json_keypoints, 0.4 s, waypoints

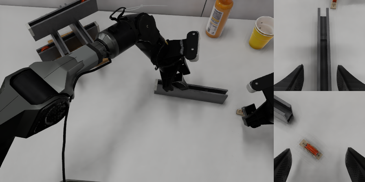R 333 -305 83, 53 7 -85, 41 -89 18, 68. L 395 -114 81, -6 -60 -80, -100 7 2, 42. Camera 25 -23 687, 47 5 -88, 10 -100 0
{"right": {"points": [269.7, -314.1, 184.3, 315.0, -265.8, 74.9, 351.4, -344.5, 90.7]}, "left": {"points": [402.1, -43.0, 176.8, 364.2, -112.3, 81.3, 425.7, -116.6, 80.0]}}

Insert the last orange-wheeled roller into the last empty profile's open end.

{"right": {"points": [287.8, -328.7, 194.5, 318.4, -292.0, 81.6, 351.5, -328.9, 89.8]}, "left": {"points": [399.3, -47.4, 176.5, 360.3, -116.0, 81.0, 421.9, -121.0, 79.5]}}
